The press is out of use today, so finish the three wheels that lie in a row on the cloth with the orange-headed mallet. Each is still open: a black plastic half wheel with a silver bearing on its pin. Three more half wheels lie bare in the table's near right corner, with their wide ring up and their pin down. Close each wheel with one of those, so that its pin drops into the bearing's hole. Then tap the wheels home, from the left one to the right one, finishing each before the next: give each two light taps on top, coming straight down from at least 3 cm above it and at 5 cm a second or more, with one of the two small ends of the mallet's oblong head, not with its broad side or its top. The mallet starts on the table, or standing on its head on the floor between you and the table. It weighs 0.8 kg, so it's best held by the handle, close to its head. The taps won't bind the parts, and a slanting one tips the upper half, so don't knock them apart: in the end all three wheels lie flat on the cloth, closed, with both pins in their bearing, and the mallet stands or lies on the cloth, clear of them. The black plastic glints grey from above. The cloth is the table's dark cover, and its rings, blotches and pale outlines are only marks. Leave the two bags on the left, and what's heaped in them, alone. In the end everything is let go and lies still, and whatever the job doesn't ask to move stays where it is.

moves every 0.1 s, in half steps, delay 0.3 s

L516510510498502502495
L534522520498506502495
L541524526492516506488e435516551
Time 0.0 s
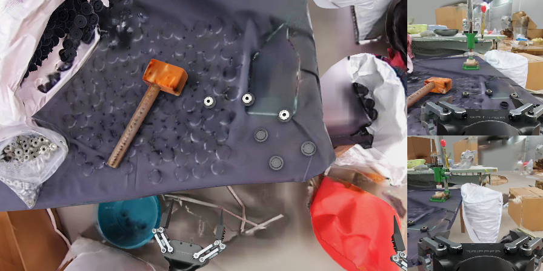C572 R551686247485524596599502514104e564668083 L449687248517524596598501483104e427667086

L540526523485526511490e406512565
L537520525484532515485
L537520525483530513489
L533518526485530513485
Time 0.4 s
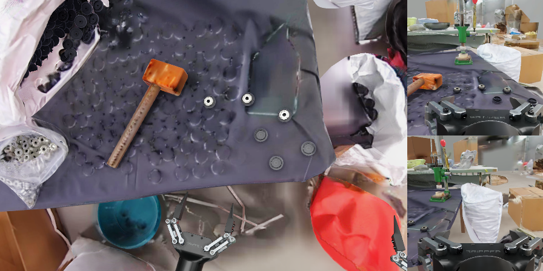C572 R551686247485524596599502514104e564668083 L455692251523530592597503475095e421669093

L535518526485530513489
L533522526485530513485
L535520526485530511489e431490606
L533524526483528513485e432480612
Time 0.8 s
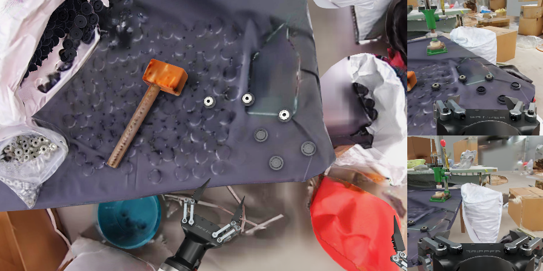C572 R551686247485524596599502514104e564668083 L463697255540545580588507453078e406671109

L531524525484530515489
L534524524485530513485
L531526525485530513490
L516516518492518510494e447442593
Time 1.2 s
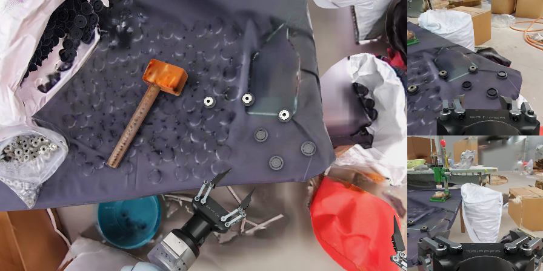C572 R551686247485524596599502514104e564668083 L470702259551558564575506434060e393669130

L509516516492514510500e462448580
L518522510488520510500
L517516516490518508500
L505510513495508505500
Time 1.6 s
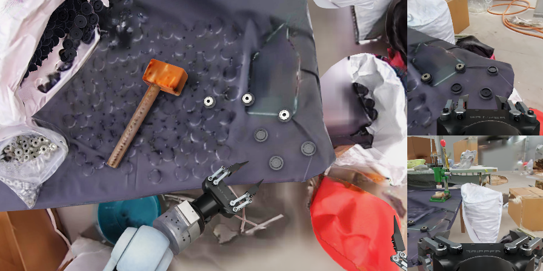C572 R551686247485524596599502514104e564668083 L476706262556567549562504422049e383660150

L505512507495508505500
L505514505495510505500
L504512509495510505500
L505512507495508505500e496474538
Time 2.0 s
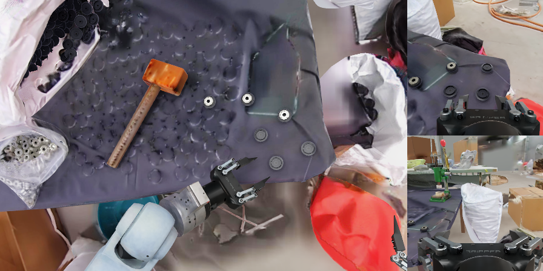C572 R551686247485524596599502514104e564668083 L479709264558572539554502416048e381654163

L507510506495508505500e495470540
L502512509497510505500
L503508507497506503500
L501504504
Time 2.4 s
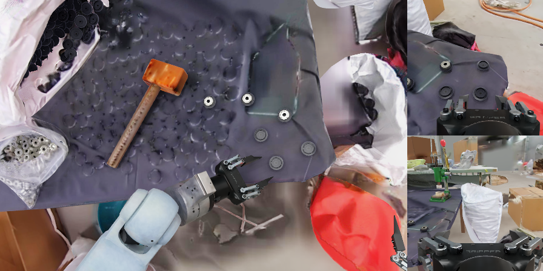C572 R551686247485524596599502514104e564668083 L480712265558575531548500412048e381651170

Le497490505
Le495490505
hold
hold
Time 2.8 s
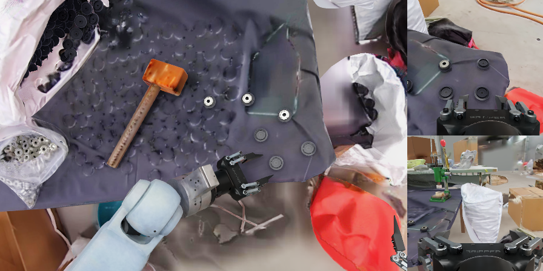C572 R551686247485524596599502514104e564668083 L481713266558577528545499411048e381649174

hold
L513516507
L528534512
L529534509
L516526503e507494516
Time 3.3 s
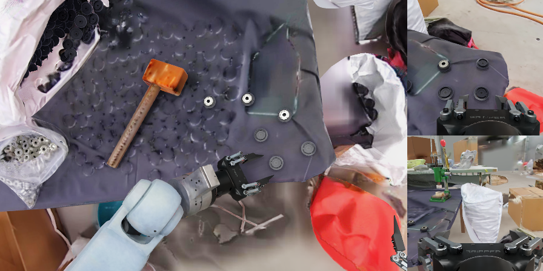C572 R551686247485524596599502514104e564668083 L481713266557577528545499411048e381648175

L505514503e495484515
L500506500
L500502502500500500480
L500500500500500500480
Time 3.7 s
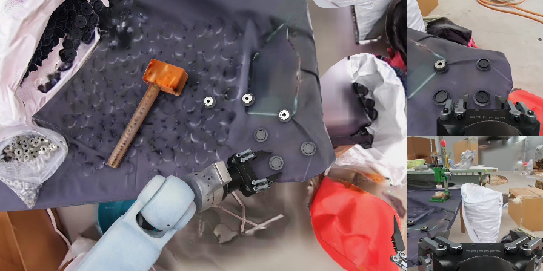C572 R551686247485524596599502514104e564668083 L485719268558577528545499411048e384650177

L500500498500500500486
L500500498500500500495
hold
hold
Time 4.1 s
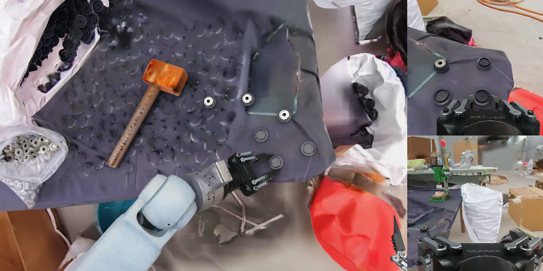C572 R551686247485524596599502514104e564668083 L485719268557577528545499411032e384649178

L500500498500500500506
L502488502
L501476506
L499464533e498472528
L496458554e504466544
L493470570
L498484565
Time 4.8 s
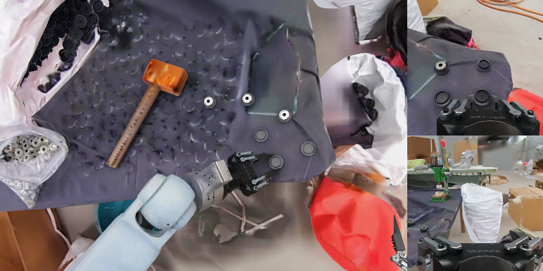C572 R551686247485524596599502514104e564668083 L485717269557577528545499411032e384647180

L498492555
L496496534
L498502528e507480524
L501506525e508478526
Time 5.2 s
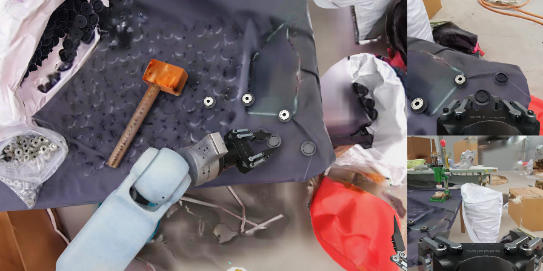C572 R551686247485524596599502514104e564668083 L484711280557577528545499411032e386643188

L498506528
L501506523
L502504517
L500504516e504484517
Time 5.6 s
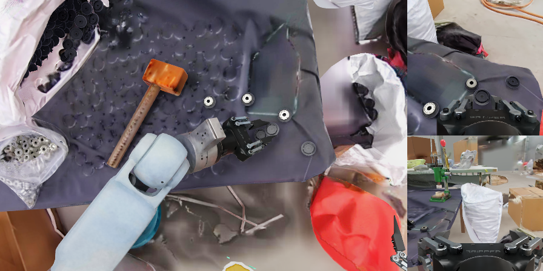C572 R551686247485524596599502514104e564668083 L484712286557577529545499411032e388640192

L501504515e504482517
L498504516
L501502515
L505500507
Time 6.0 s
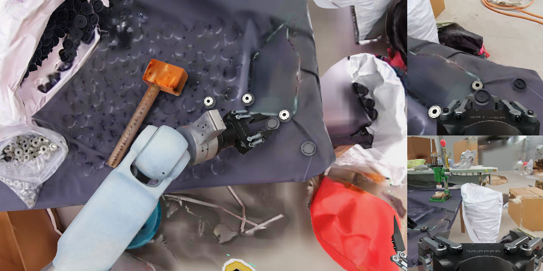C572 R551686247485524596599502514104e564668083 L484713290558577528545499411032e390639195

hold
hold
hold
hold
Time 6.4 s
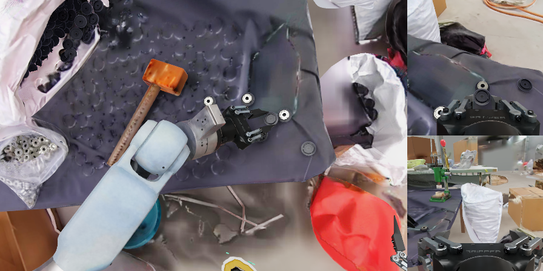C572 R551686247485524596599502514104e564668083 L483713292557577529545499411032e391638197

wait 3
L507500504
L515500505
L521502509
L518504510
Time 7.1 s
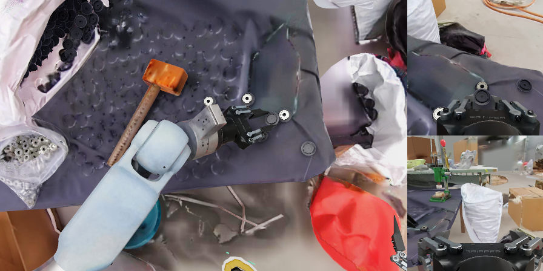C572 R551686247485524596599502514104e564668083 L484713292557577528545499411032e391638197

L514504509e509488516
L505502505e501482513
L503502505
L509506506
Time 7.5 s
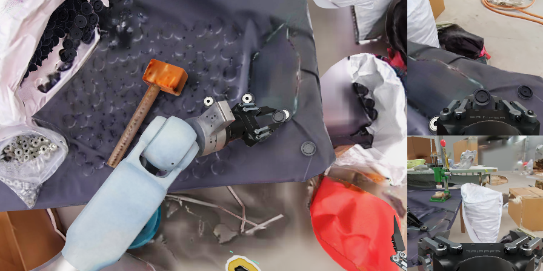C572 R551686247485524596599502514104e564668083 L488713293558577528545499411032e394638199

L511506507
L509504504
L503506505e502484511
L502506502e500482510
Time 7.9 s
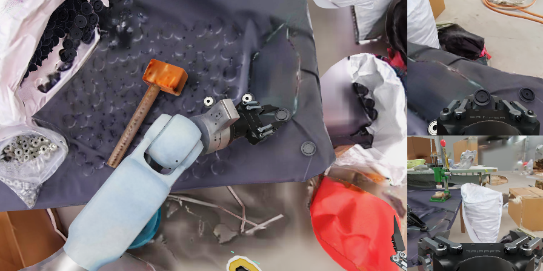C572 R551686247485524596599502514104e564668083 L490714294557577528545499411032e395636201

L496506501
L498502502
hold
hold
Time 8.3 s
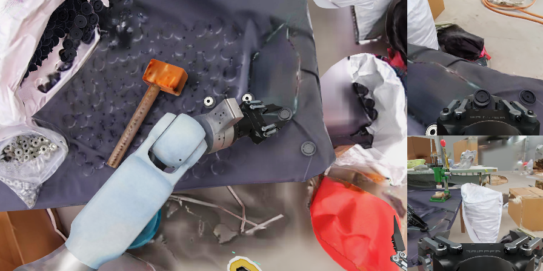C572 R551686247485524596599502514104e564668083 L491715295557577528545499411032e396635203

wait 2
L498502500
L498504500
L498504500500500500516
L498504500500500500516
L500488492500500500512e489480502
L500474482e482472498
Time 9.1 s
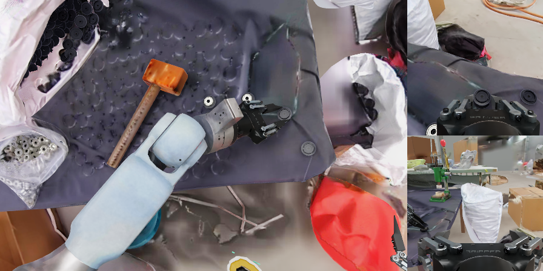C572 R551686247485524596599502514104e564668083 L491715295557577529545500411034e395634203

L509472461
L521480441
L529486435
L526496446
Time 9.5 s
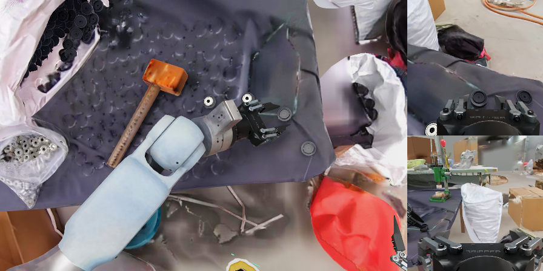C572 R551686247485524596599502514104e564668083 L491712293557577529546500411047e393632202

L522504458e489488495
L517508463e492482500
L510506474
L509506479
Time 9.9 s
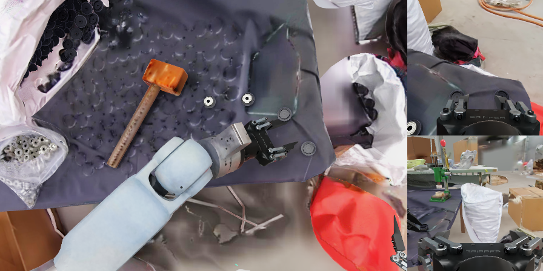C572 R551686247485524596599502514104e564668083 L495711282557577529545500411047e389632199

L508506481
L504508480e495482505
L504506482e496476507
L503504486
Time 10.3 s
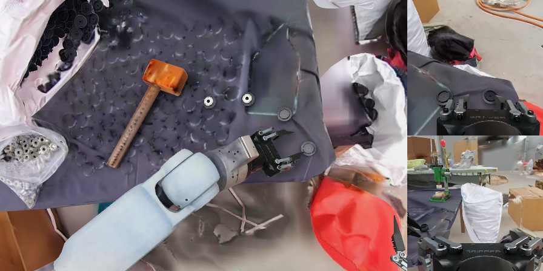C572 R551686247485524596599502514104e564668083 L498712277557577529545500411047e388630199

L505502487
L502502490
L499504494e499486506
L498502498e499486506
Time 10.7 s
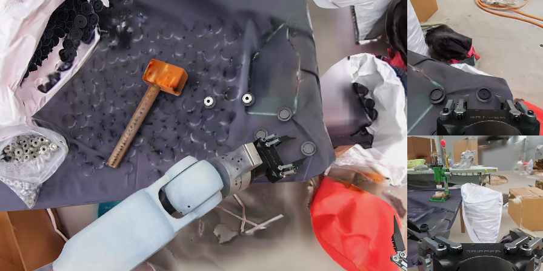C572 R551686247485524596599502514104e564668083 L499713275557577529545500411047e388627199

hold
hold
hold
hold
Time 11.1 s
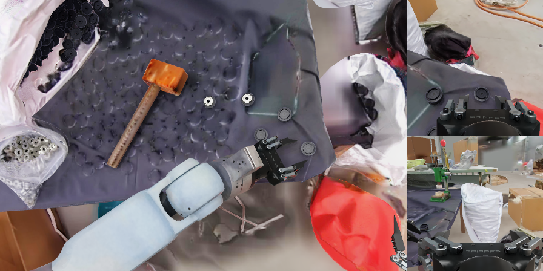C572 R551686247485524596599502514104e564668083 L499713274557577529545499411047e388626200

hold
L511518507
L524536512
L523536507
L514528503
L505516505e511488515
L504510501e507480514
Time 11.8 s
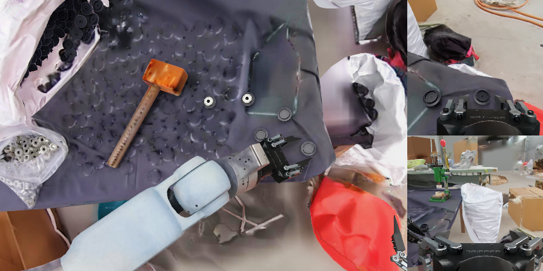C572 R551686247485524596599502514104e564668083 L502716275558577529545500411047e391628202

L500502502500502500481
L502500502500500500481
L502502500500500500486
hold
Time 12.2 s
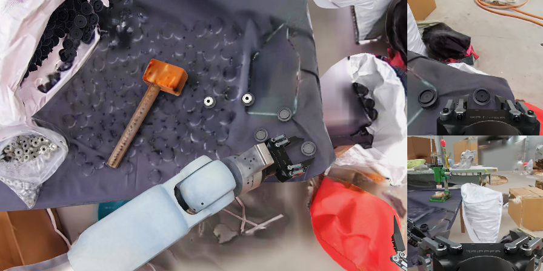C572 R551686247485524596599502514104e564668083 L503719275558577528545499411045e393627204

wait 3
L495488503500500500507
L488476506
L466466523
L449464538
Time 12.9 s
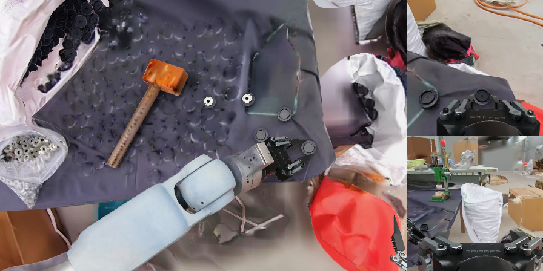C572 R551686247485524596599502514104e564668083 L503719276558577528545499411031e392626204

L455474537
L453482537e490470500
L446484539e490470500
L436484547
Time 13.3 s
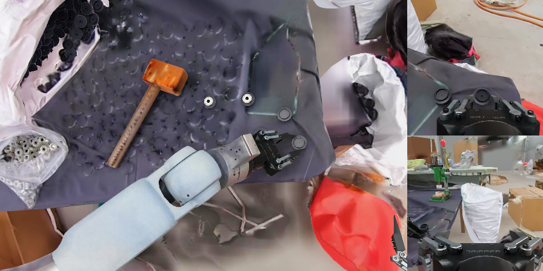C572 R551686247485524596599502514104e564668083 L497714279558577528544499410031e390623203

L439488546
L437490543
L437492543
L437496545
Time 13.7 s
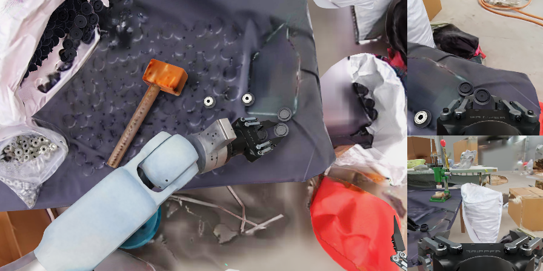C572 R551686247485524596599502514104e564668083 L488712286558577528544499410031e388618203

L439498544
L441498542
L465498527
L475502521
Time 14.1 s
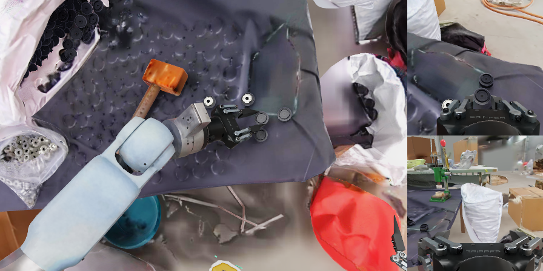C572 R551686247485524596599502514104e564668083 L476711293558577528544499410031e388616203

L478506518
L473506521
L476506515
L483506513
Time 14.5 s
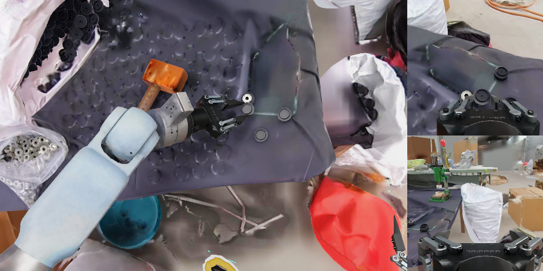C572 R551686247485524596599502514104e564668083 L469711298558577528545499410031e388616203

L486506509
L488504508
L488504510
L488504510
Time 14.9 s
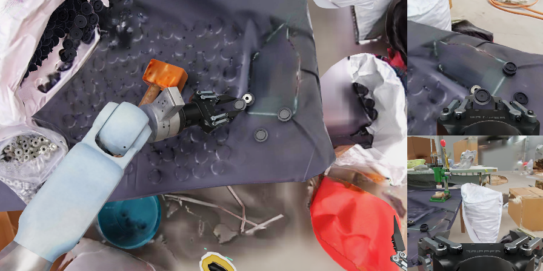C572 R551686247485524596599502514104e564668083 L465712301558577528545499411031e389616204

L490504506
L493502503
hold
hold
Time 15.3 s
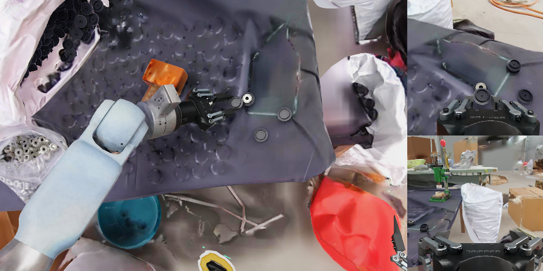C572 R551686247485524596599502514104e564668083 L463713303558577528545499411031e390617205

hold
L507500504
L515500507
L521500509
L520500511
L516500510
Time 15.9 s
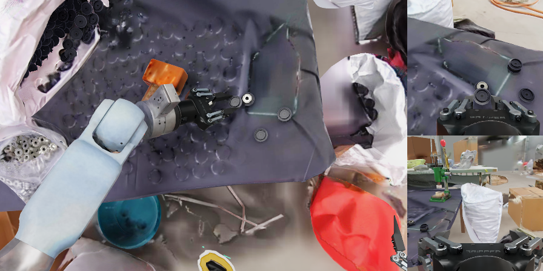C572 R551686247485524596599502514104e564668083 L463713303558577528545499411031e390617205

L509500506
L506500508
L510502508
L512502509
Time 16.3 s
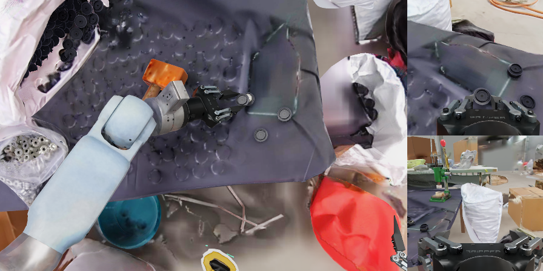C572 R551686247485524596599502514104e564668083 L467714304558577528544500410031e393618207

L507504506
L505504505
L503502505
L503500503
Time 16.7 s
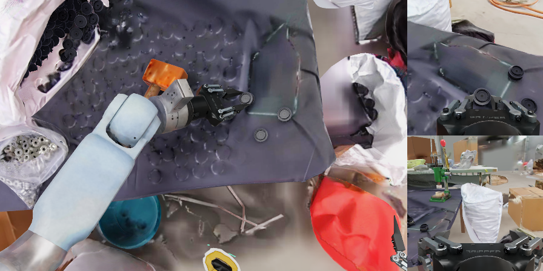C572 R551686247485524596599502514104e564668083 L468715305558577528544500410031e394618208

hold
hold
hold
hold
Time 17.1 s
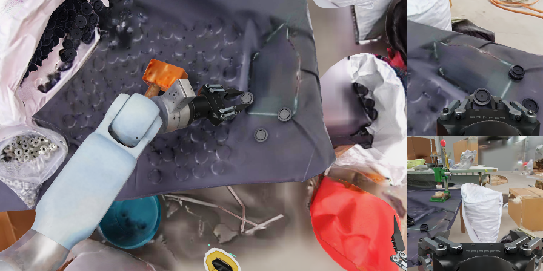C572 R551686247485524596599502514104e564668083 L469716305558577528545500411031e395619208

hold
hold
hold
L500502500
L500504500
L500504500500500500516
L500502502500500500516
L500500502500500500512
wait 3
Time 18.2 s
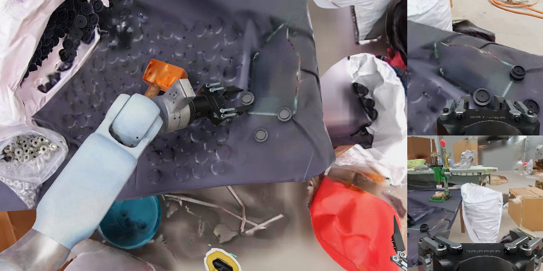C572 R551686247485524596599502514104e564668083 L469716306558577529545500411045e395619208

hold
L499490496
L496478491
L497470469
L501468449
L511482433
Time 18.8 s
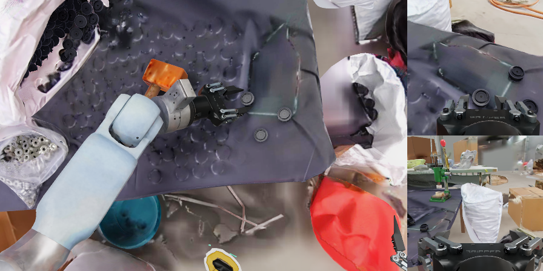C572 R551686247485524596599502514104e564668083 L469715305558577528544499410047e394619207

L516492438
L514498446
L507500467
L504504474
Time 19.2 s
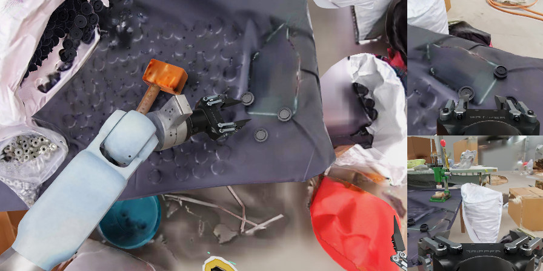C572 R551686247485524596599502514104e564668083 L470710296557577529545500411047e386616202

L501508476
L502510474
L503508478
L500508484
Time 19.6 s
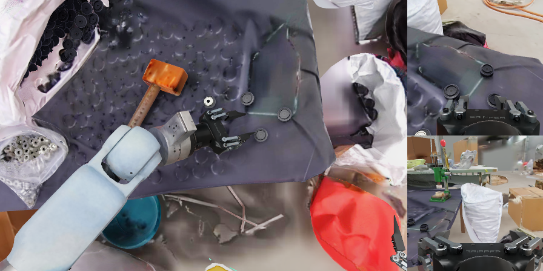C572 R551686247485524596599502514104e564668083 L472711289558576529545500410047e383615198

L498508483
L498508483
L500510484
L499508487
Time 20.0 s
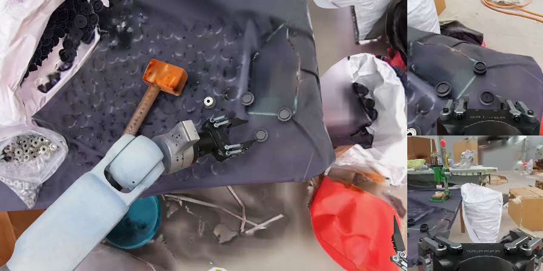C572 R551686247485524596599502514104e564668083 L473712285558576529545500410047e381616197

L495506493
L495504497
L495504497
L494504499
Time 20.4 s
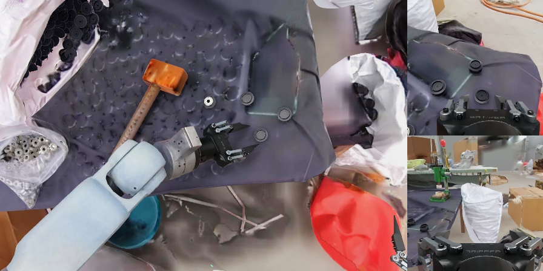C572 R551686247485524596599502514104e564668083 L473712283558576528544500410047e381616196

L494504499
L496502499
hold
hold
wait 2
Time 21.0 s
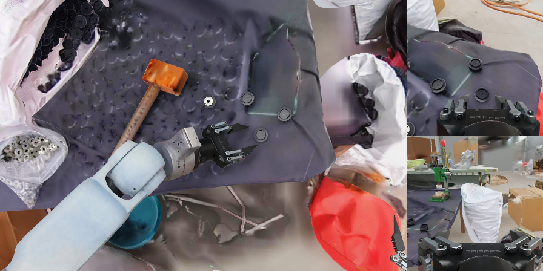C572 R551686247485524596599502514104e564668083 L473713282558576528545499411047e381616196

L511518505
L524534510
L527534506
L516524503
L505512505
L503506503
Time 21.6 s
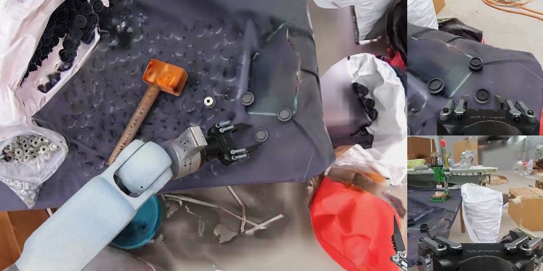C572 R551686247485524596599502514104e564668083 L475717283558577529545499411047e383618197

L504502501500500500481
L504500501500500500481
L506500501500502500487
L506500499
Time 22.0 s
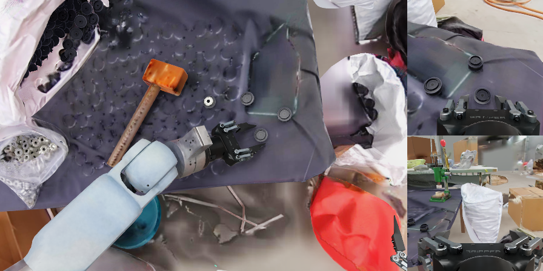C572 R551686247485524596599502514104e564668083 L476719284557577529545499411044e384619199

hold
hold
L493486503
L488474506500500500507
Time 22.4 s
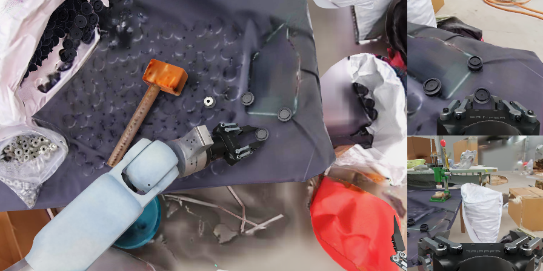C572 R551686247485524596599502514104e564668083 L477719284558577528545499411032e384619199

L463466518500496500500
L447464527500492500500
L448470529502492500500
L448478529502492498500
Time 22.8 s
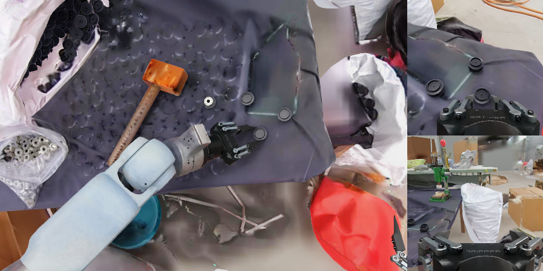C572 R551686247485524596599502514104e564668083 L475717284558577528544499410032e383618198

L442484532500492498500
L433484534500490500500
L432486536500490500500e489506485
L433490534500490500500e491510486
